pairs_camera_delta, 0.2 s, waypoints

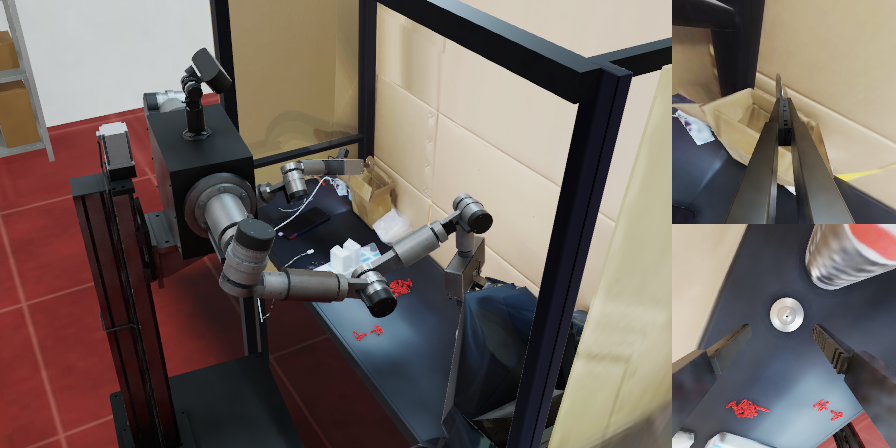R 326 214 1787, 12 84 53, -48 52 -71, 64. L 87 -177 2169, 69 -8 72, 72 7 -69, 1. Camera 1272, 0 -83 -56

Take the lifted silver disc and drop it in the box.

R: position x=+5 y=+18 z=+4 rotation rx=-1.5 ry=+0.9 rz=+0.4 grip=-1 | L: position x=+0 y=+2 z=+3 rotation rx=+0.5 ry=+0.0 rz=+0.4 grip=-1
